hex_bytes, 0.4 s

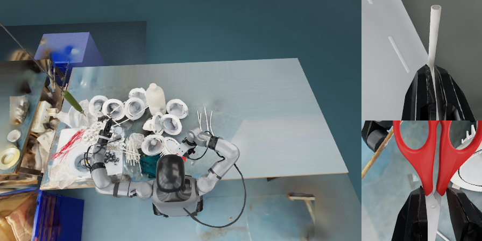R 31 1011 322, -18 95 -24, -69 5 72, 21. L -375 898 465, 25 -24 94, -45 83 33, 4. Camera 1151, 0 89 46, 100 0 0

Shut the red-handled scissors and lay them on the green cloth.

A9F8B98489AE85CB1FFFF800800800800800800FFF
